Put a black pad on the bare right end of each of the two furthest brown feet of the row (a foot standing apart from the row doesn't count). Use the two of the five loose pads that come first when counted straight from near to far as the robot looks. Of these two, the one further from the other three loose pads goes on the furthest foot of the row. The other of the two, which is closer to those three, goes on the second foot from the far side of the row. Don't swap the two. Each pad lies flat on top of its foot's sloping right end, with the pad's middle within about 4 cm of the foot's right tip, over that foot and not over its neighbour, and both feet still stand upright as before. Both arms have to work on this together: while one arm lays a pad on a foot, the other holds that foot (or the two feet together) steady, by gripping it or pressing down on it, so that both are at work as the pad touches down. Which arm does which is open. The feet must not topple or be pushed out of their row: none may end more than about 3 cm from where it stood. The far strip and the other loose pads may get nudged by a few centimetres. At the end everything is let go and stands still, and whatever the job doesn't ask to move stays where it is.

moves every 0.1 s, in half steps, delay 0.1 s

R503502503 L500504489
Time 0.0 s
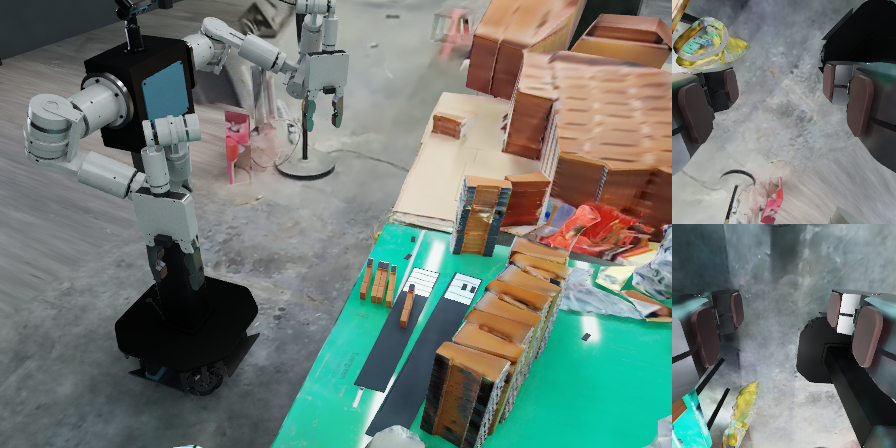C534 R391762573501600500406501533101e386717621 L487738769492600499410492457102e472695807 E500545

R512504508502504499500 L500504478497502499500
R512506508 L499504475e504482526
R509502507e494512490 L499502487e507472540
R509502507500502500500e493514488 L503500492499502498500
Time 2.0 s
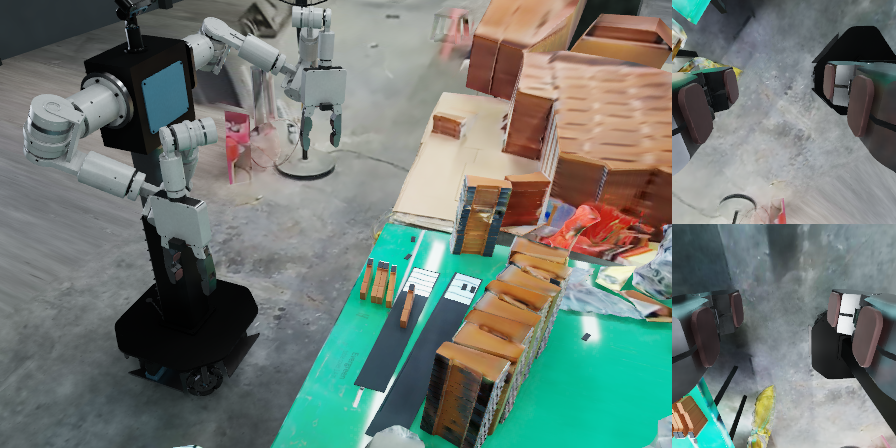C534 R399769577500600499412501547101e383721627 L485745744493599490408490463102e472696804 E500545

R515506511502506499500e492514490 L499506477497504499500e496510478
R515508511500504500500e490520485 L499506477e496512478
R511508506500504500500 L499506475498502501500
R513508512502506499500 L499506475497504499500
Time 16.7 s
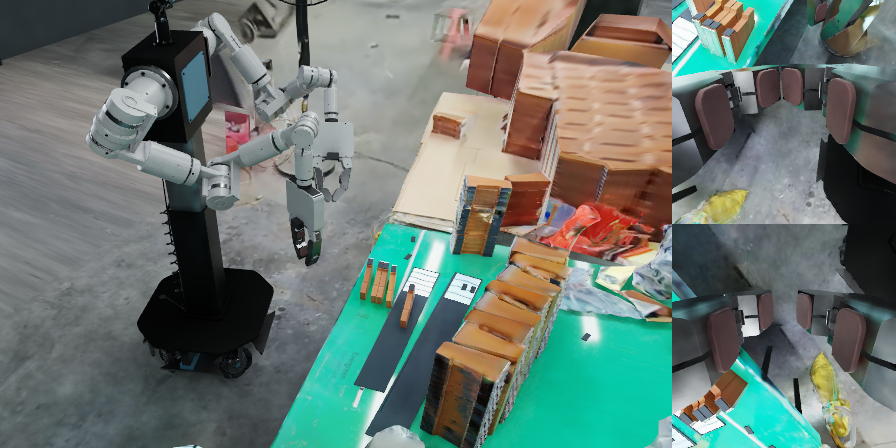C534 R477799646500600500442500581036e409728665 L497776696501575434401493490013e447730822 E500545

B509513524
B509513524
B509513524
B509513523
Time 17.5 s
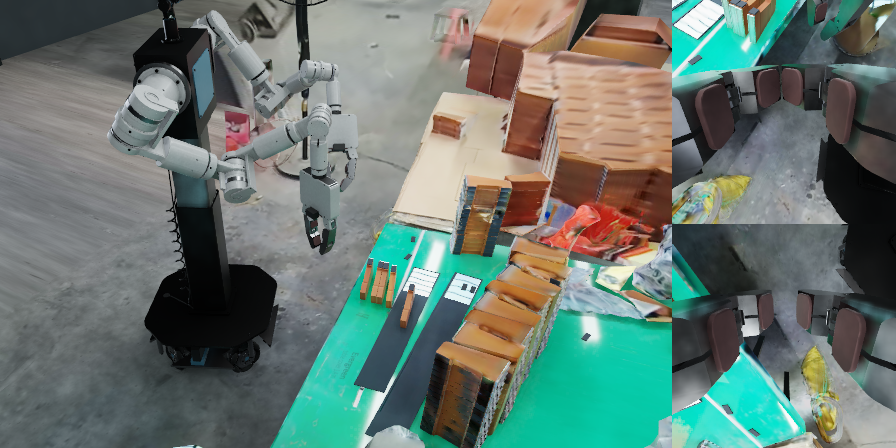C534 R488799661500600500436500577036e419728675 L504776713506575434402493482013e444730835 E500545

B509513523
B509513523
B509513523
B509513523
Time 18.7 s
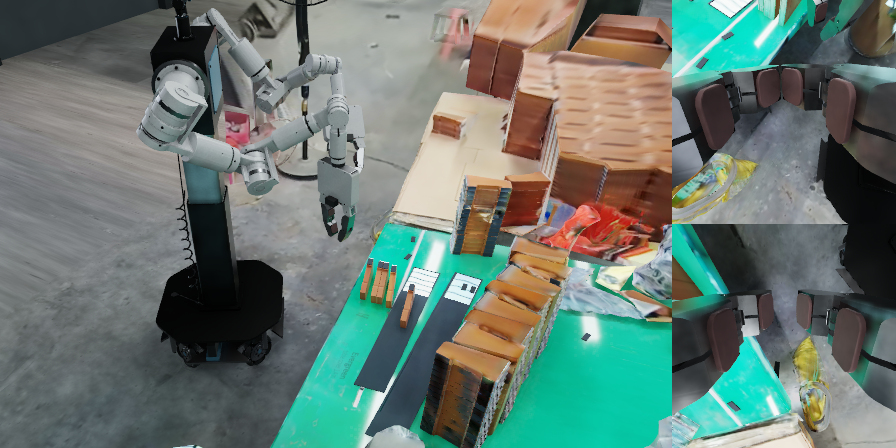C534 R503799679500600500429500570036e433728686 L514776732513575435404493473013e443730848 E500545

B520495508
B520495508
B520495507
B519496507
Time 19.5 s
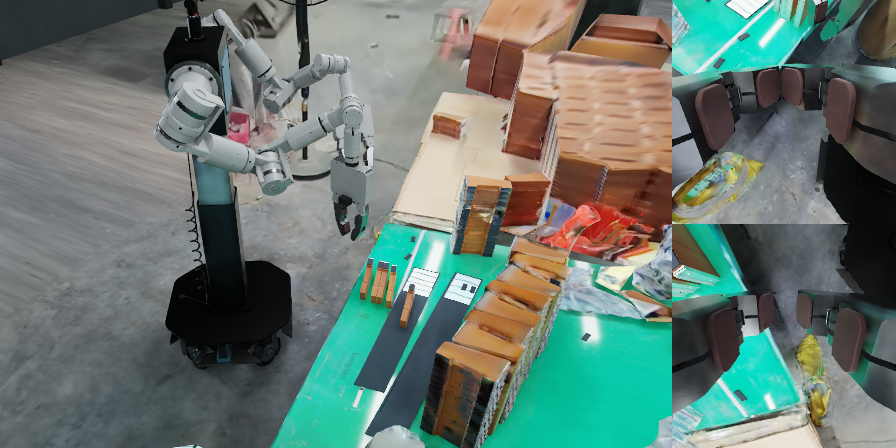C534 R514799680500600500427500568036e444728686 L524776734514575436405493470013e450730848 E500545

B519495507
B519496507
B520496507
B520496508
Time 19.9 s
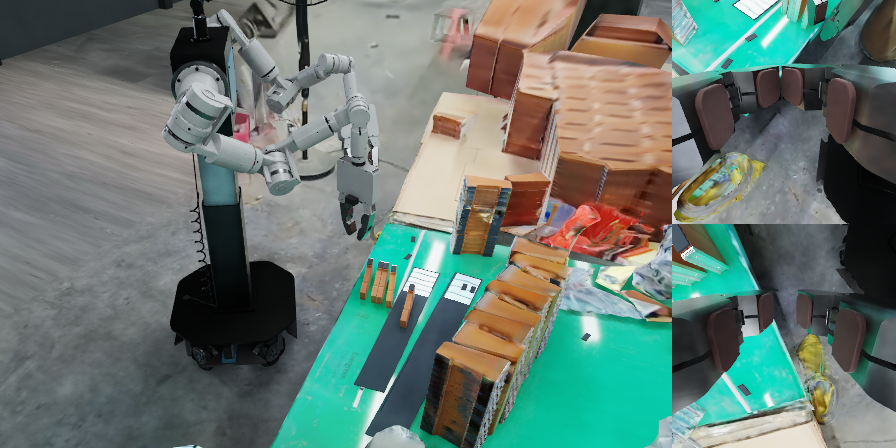C534 R519799681500600500426500567036e449728686 L529776735515575436405493469013e453730848 E500545

B520495508
B519495508
B519495508
B519495507
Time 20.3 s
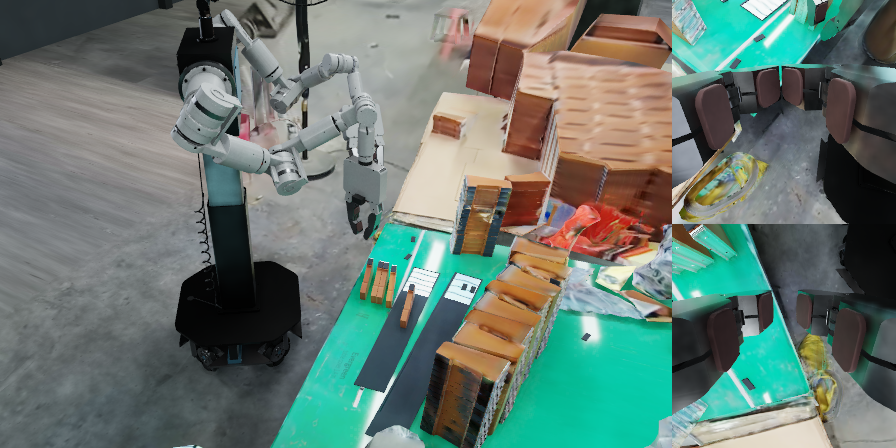C534 R525799682500600500425500566036e455728686 L534776736516575436406493468013e456730848 E500545

B519496507
B520496507
B520496508
B520495508
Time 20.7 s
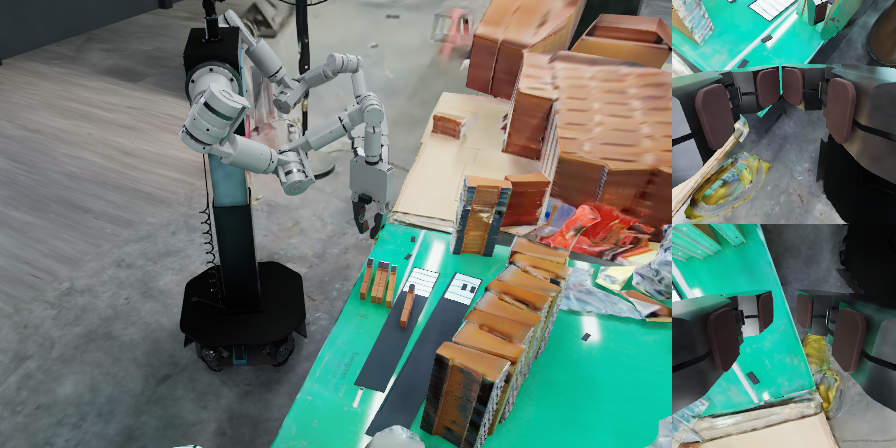C534 R530799683500600500424500565036e460728686 L538776737517575436406493467013e460730848 E500545

B519495508
B519495508
B519495507
B519495508
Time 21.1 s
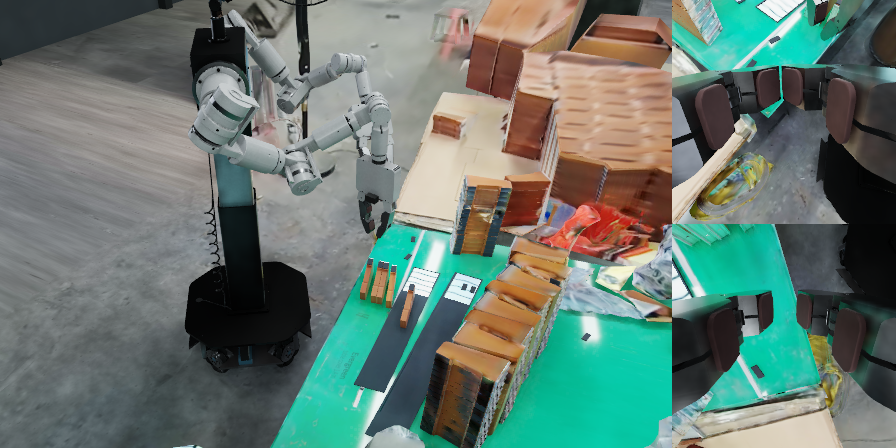C534 R536799684500600500423500564036e466728686 L543776738518575436406493465013e463730848 E500545

B519495507
B519495507
B519496508
B520496508
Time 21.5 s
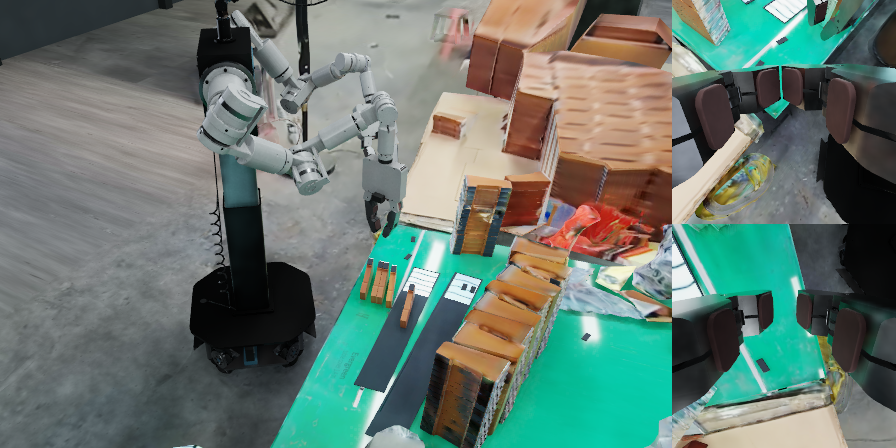C534 R541799685500600500423500563036e471728686 L548776739518575437407493464013e467730848 E500545

B520496508
B520495508
B520495508
B519495507
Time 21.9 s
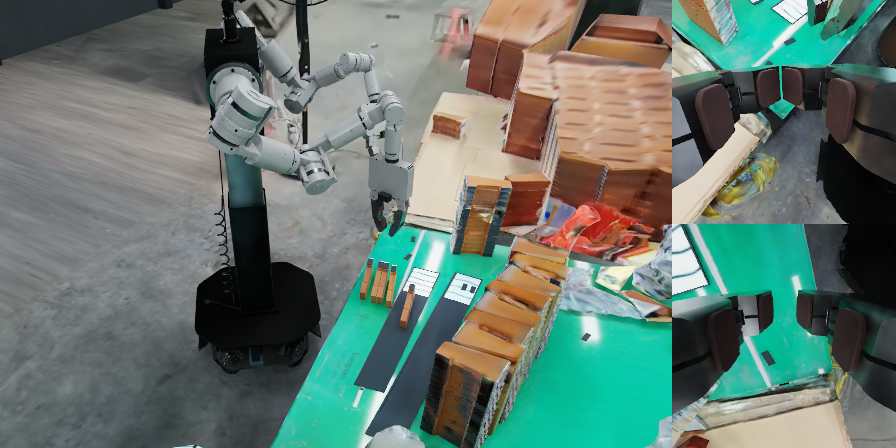C534 R547799686500600500422500562036e477728686 L553776740519575437407493463013e470730848 E500545

B519495507
B519495508
B519495508
B515497506
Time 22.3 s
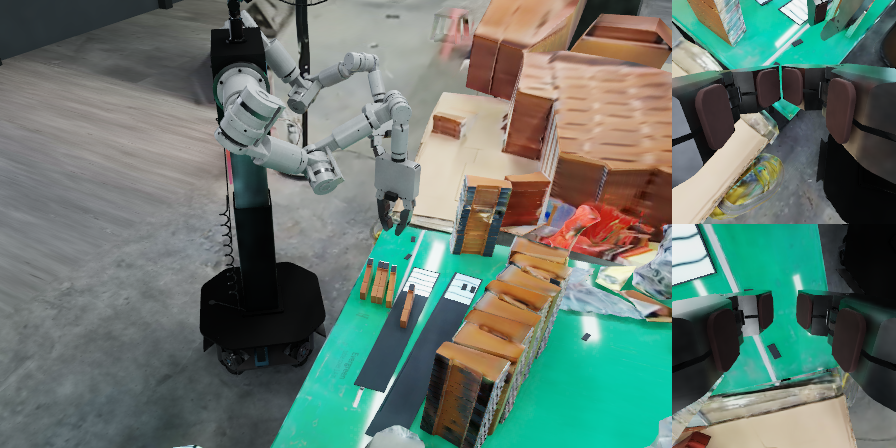C534 R553799687500600500421500561036e482728687 L558776742520575437408493462013e473730848 E500545

B510498504
B505499502
hold
hold
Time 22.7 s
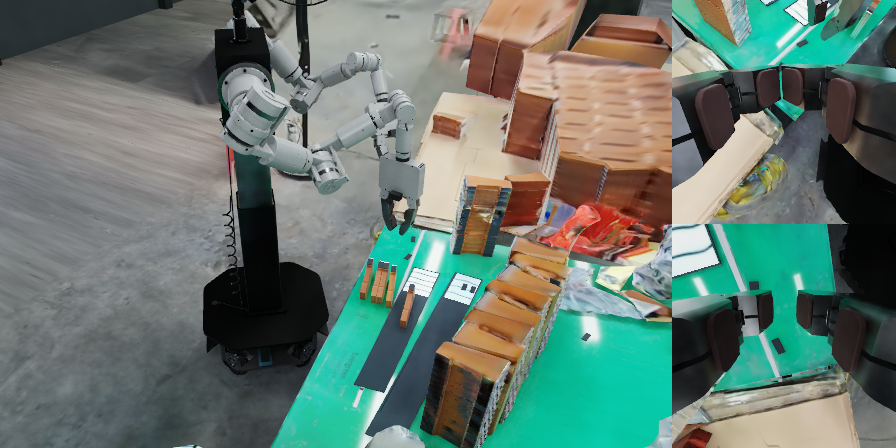C534 R555799688500600500421500561036e485728687 L560776742521575437408493461013e475730848 E500545

hold
R509508495
R516516493
R518518491
R514512492
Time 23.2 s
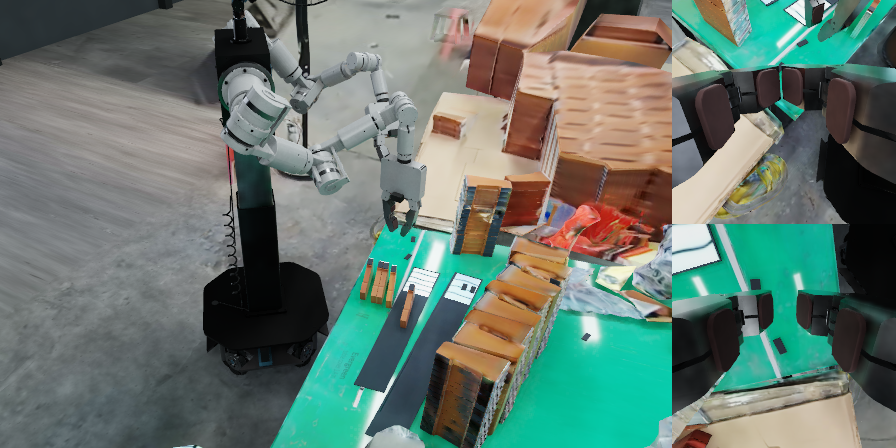C534 R557801688500600500420500560036e486728686 L560776742521575437408493461013e475730848 E500545

R512512492
R516518493
R518520489
R516518489
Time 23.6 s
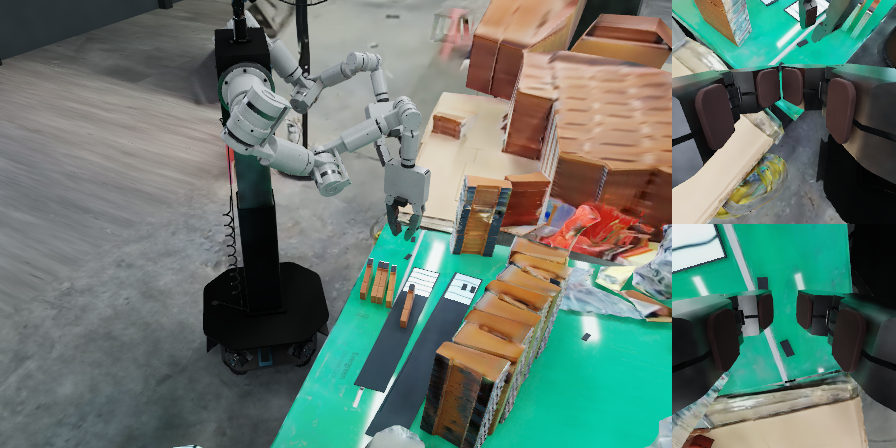C534 R561805686500600500420500560036e488729684 L560776742521575437408493461013e475730848 E500545

R516516491
R516516493
R509510494
R507510495
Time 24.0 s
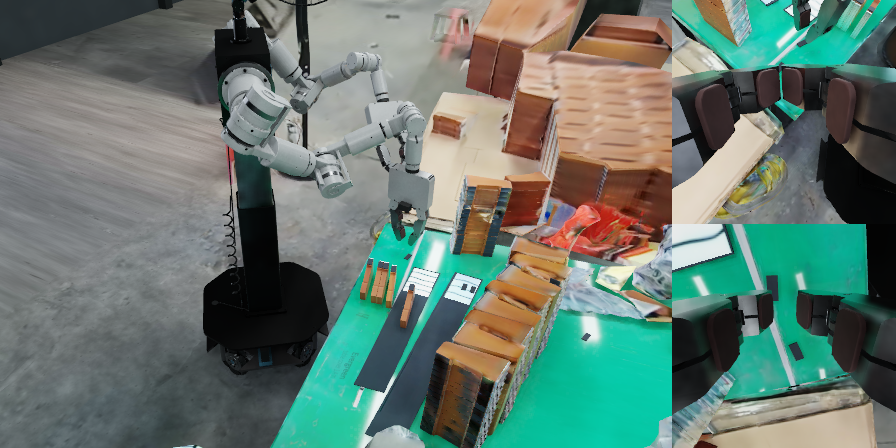C534 R564808685500600500420500560036e490729682 L560776742521575437408493461013e475730848 E500545

R507514497500498500500e497496506
R507514495e497494508
R504512499
R504512499
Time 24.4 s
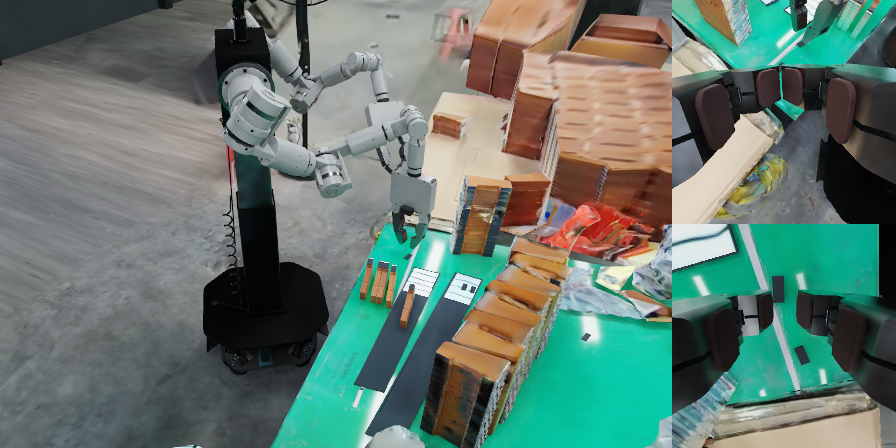C534 R565811683500600500420500560036e490728682 L560776742521575437408493461013e475730848 E500545

R505512497
R505510497
R505508497
R503506496
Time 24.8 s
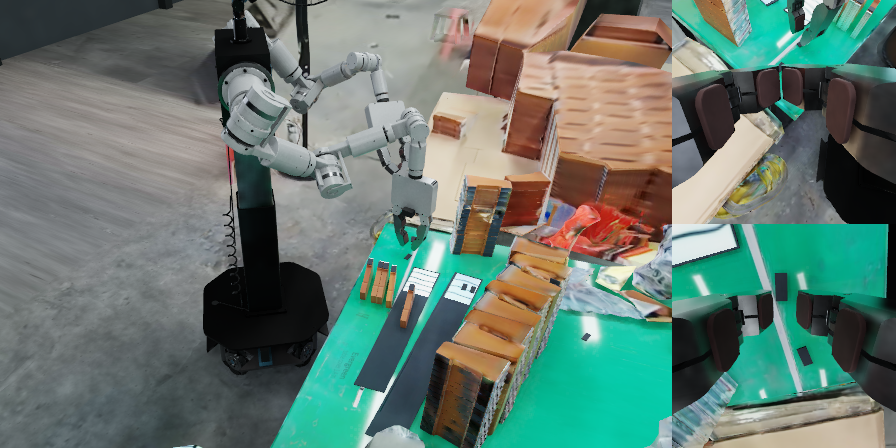C534 R567813683500600500420500560036e490729682 L560776742521575437408493461013e475730848 E500545

R502504498
R502506500
R500506500
R500506498
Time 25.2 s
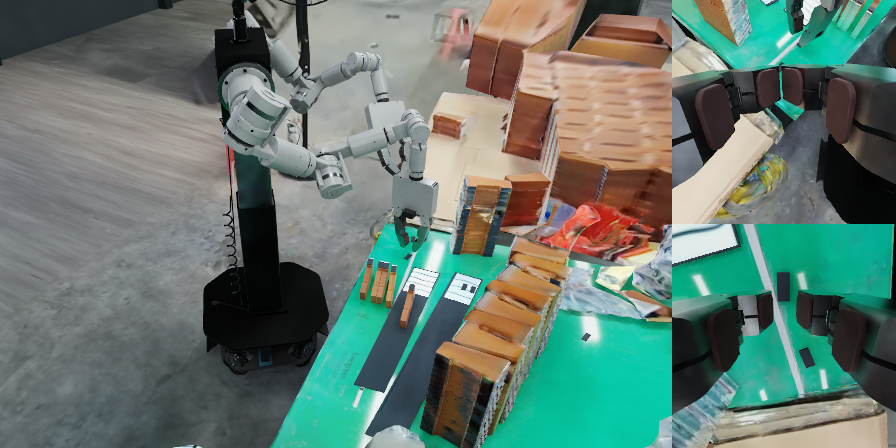C534 R567815683500600500420500560036e490729682 L560776742521575437408493461013e475730848 E500545

R500506500
R500504498e497496508
R500504498e497496508
R500504502
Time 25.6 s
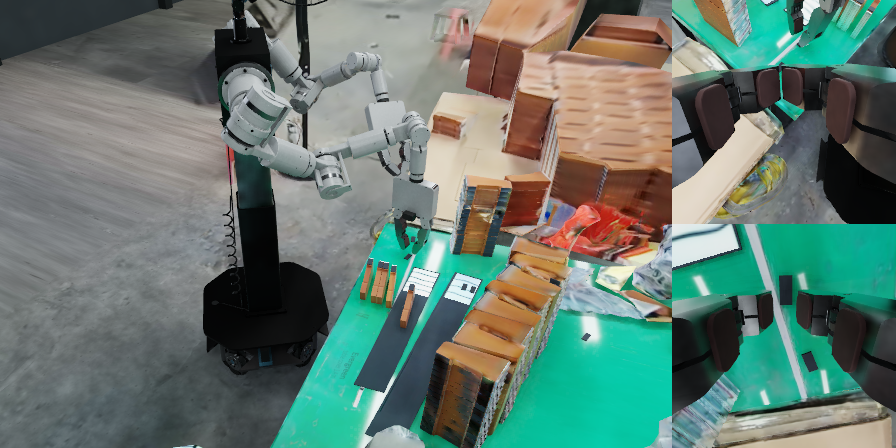C534 R567816682500600500420500560036e490729682 L560776742521575437408493461013e475730848 E500545

R500504502
R502504500
R502504500
R500504498
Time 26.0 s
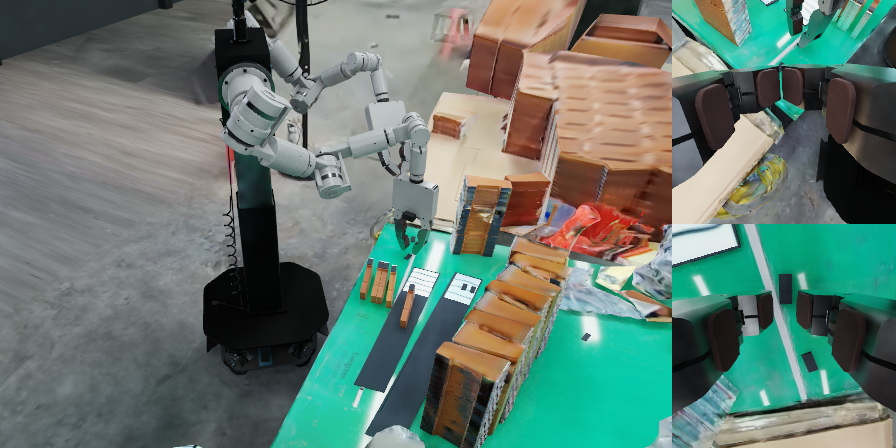C534 R568817682500600500420500560036e490729682 L560776742521575437408493461013e475730848 E500545

R500504498
R500504500
R500504500
hold
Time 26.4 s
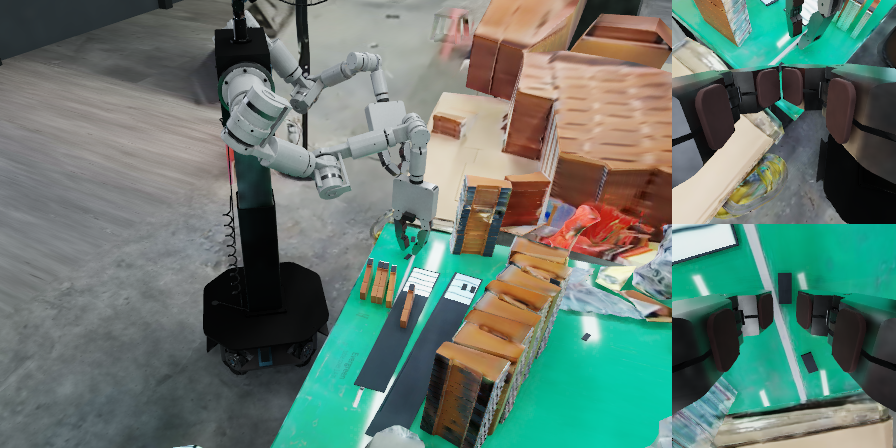C534 R568818683500600500420500560036e490729682 L560776742521575437408493461013e475730848 E500545

hold
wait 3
R500504498500500500495
R498508498500498500495
R498508498500498500495
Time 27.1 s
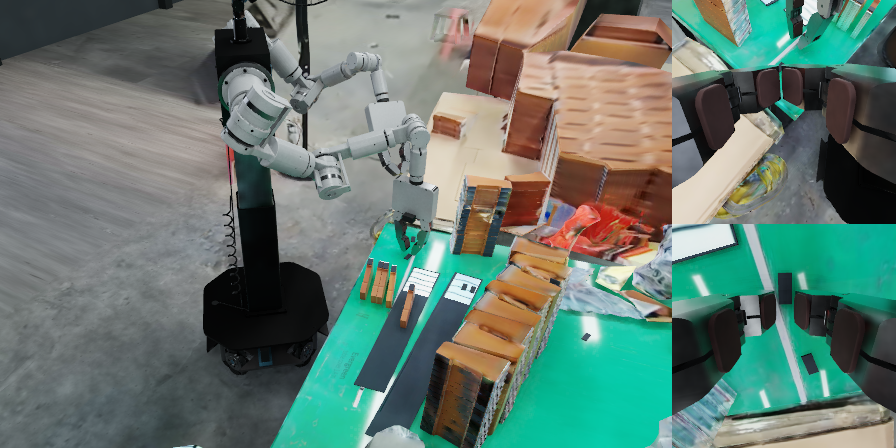C534 R567818682500600500420500560030e490729682 L560776742521575437408493461013e475730848 E500545

R498508498500500500495
R498506498500500500495
R498506498500500500495
R498504498
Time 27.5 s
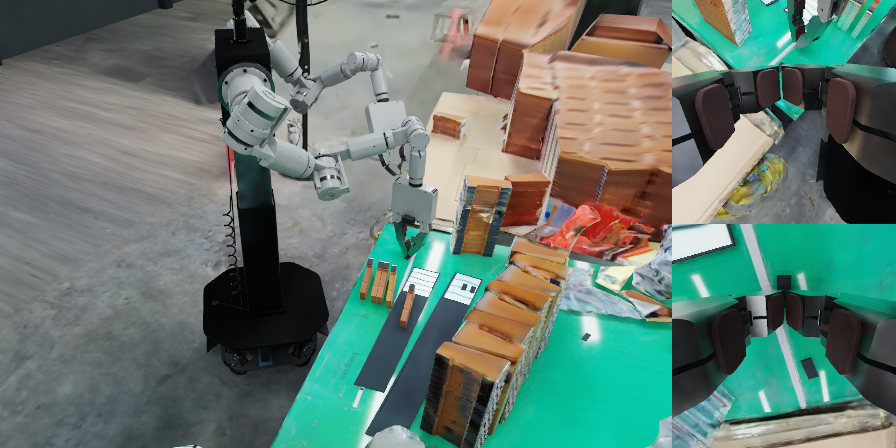C534 R567820682500600500419500559018e489730681 L560776742521575437408493461013e475730848 E500545

R498504498
R500504498
R500504500
hold
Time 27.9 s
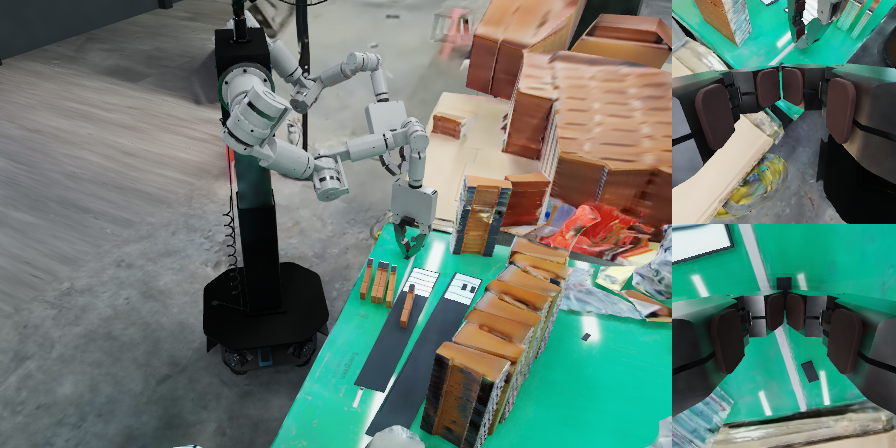C534 R567821682500600500420500559017e489730681 L560776742521575437408493461013e475730848 E500545

R500504500
R500504500
R500504500
R500504500
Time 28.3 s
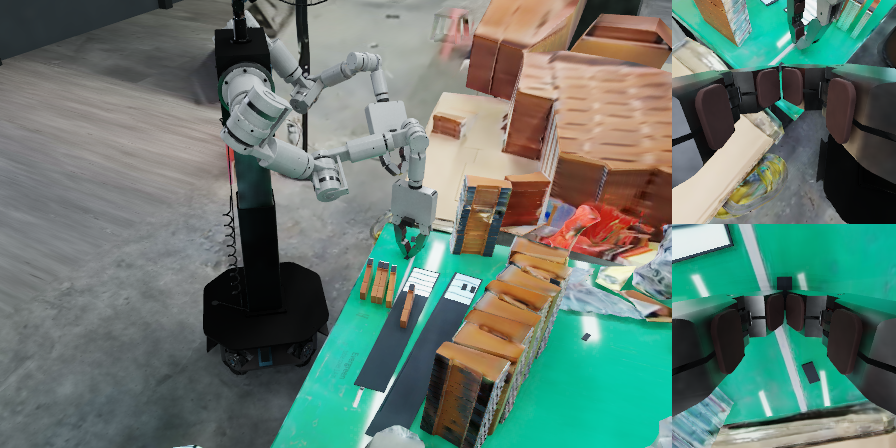C534 R567822682500600500419500559017e488731681 L560776742521575437408493461013e475730848 E500545

R500504500
hold
R500502498
R500504498
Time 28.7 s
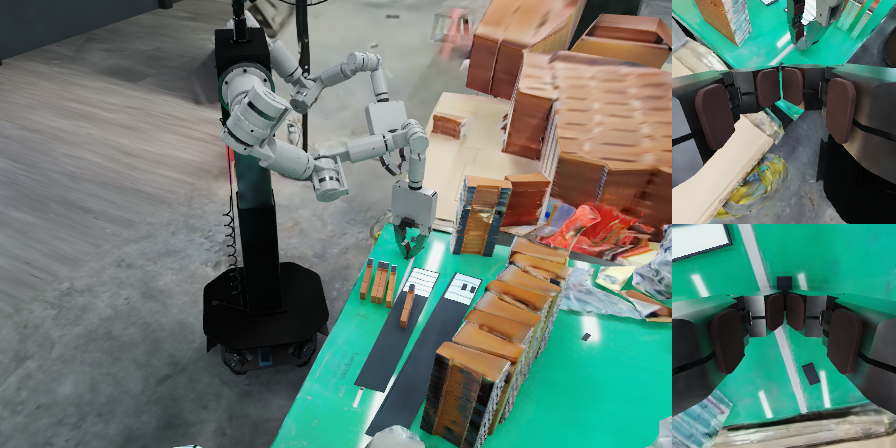C534 R567823682500600500419500559017e488731681 L560776742521575437408493461013e475730848 E500545

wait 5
R498504500
R500504500
hold
hold
hold
hold
R498504500
hold
R498502502500504500500
R493504505500508500500
R491502505500512500500
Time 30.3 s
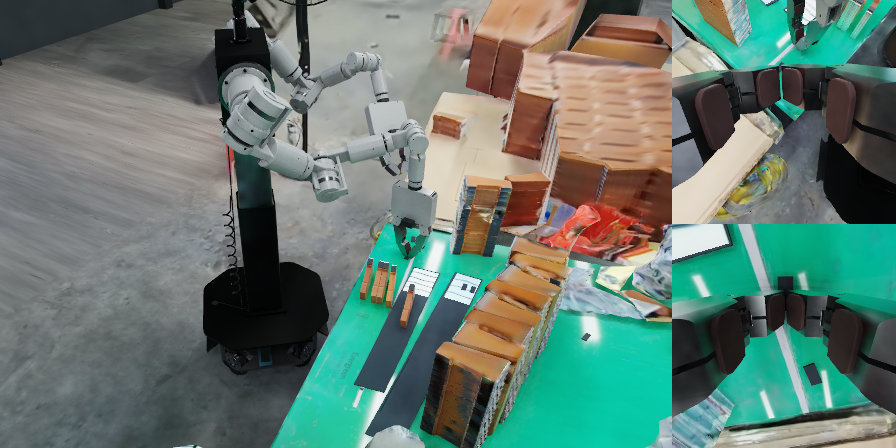C534 R567823682500600500421501561017e488731681 L560776742521575437408493461013e475730848 E500545

R489502504500514500500
R489502506500514500500
R489502506500512500500
R489504506502512500500
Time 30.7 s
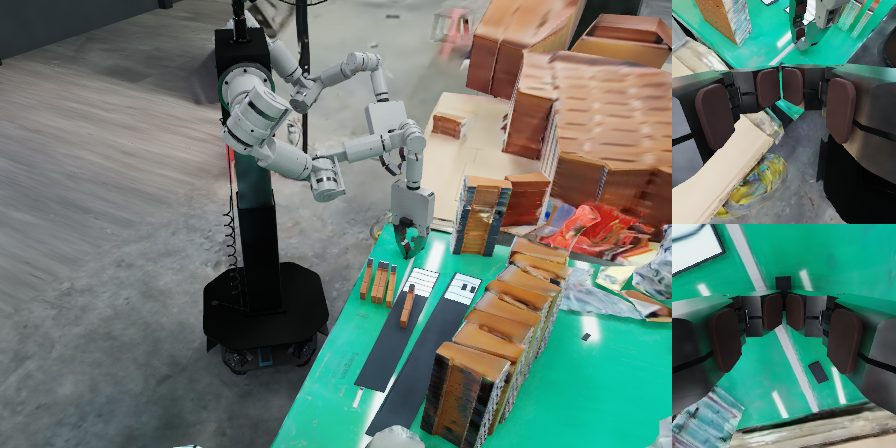C534 R566823682502600499427502569017e486732682 L560776743521575437408493461013e475730849 E500545

R489502506502512500500
R491502505500508502500
R500500500500500500500 B500500500
R500500500500500500500
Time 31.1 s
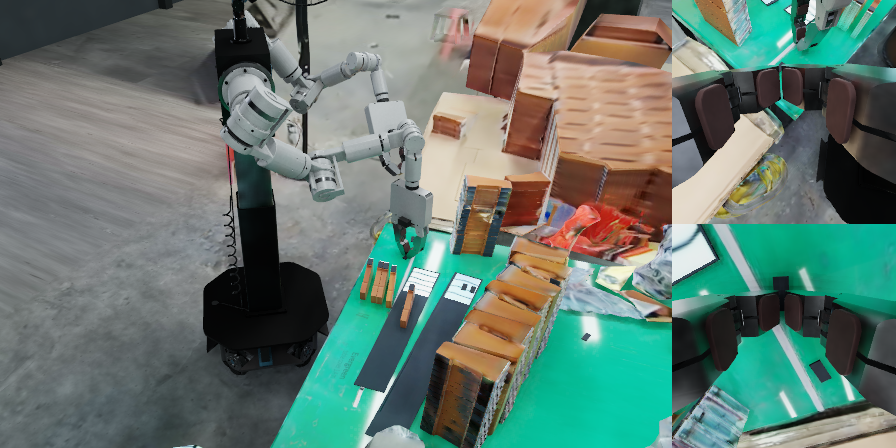C534 R566823682502600499431502573018e485732683 L560776743521575437408493461013e475730849 E500545

R492512509
R504502499
R503510507
R507502497
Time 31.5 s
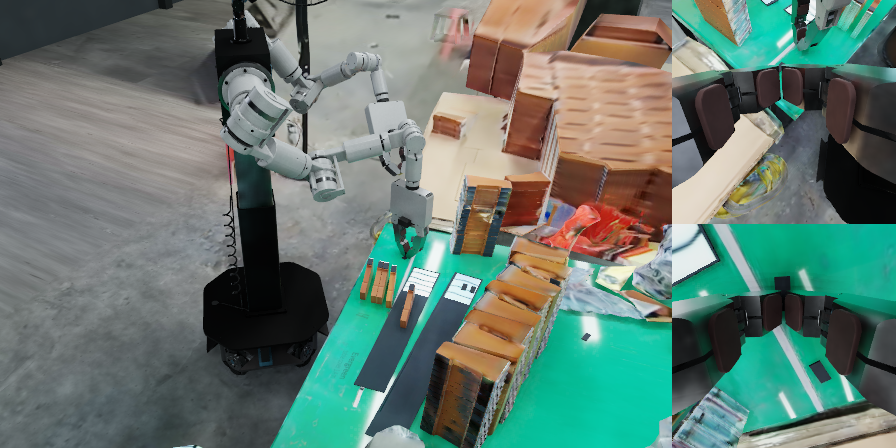C534 R566822681501600499431502573017e486732683 L560776743521575437408493461013e475730849 E500545

R505512509e511496496
Re504498499
R501514514506502503500
R504514513
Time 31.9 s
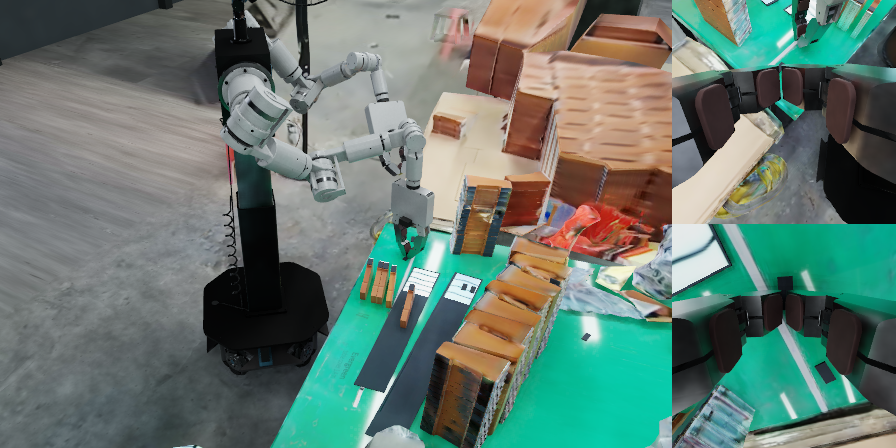C534 R566822681501600499431502572017e486732682 L560776743521575437408493461013e475730848 E500545

hold
R499502506
hold
hold
